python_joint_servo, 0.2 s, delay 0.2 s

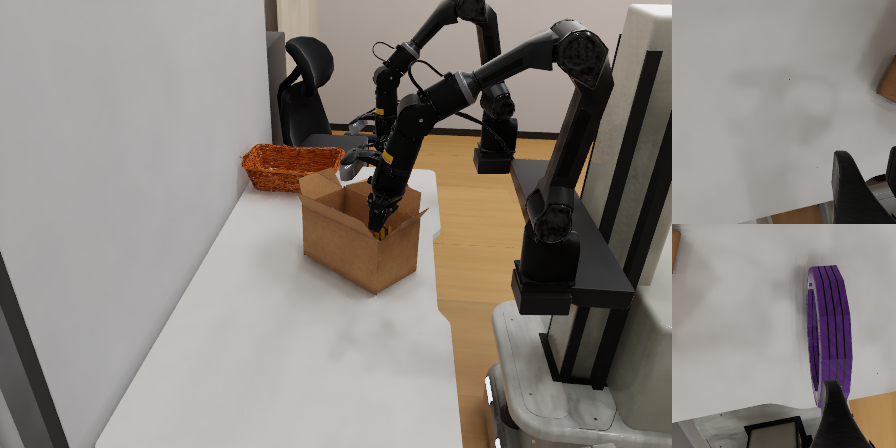R joints 15 105 -55 4 46 24, 283 -220 170, -7 3 -100, -25 -97 -1, 40. L joints -1 82 -48 -5 42 12, 297 282 256, 25 -6 -97, -22 -98 0, 23. Camera 276 1183 758, 9 -87 -49, -99 -11 0
right.servo_j([0.268, 1.838, -0.961, 0.067, 0.796, 0.419])
right.gripper.move(0.040)
left.servo_j([-0.022, 1.439, -0.843, -0.094, 0.741, 0.206])
left.gripper.move(0.023)

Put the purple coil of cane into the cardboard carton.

right.servo_j([0.316, 1.822, -0.972, -0.013, 0.753, 0.464])
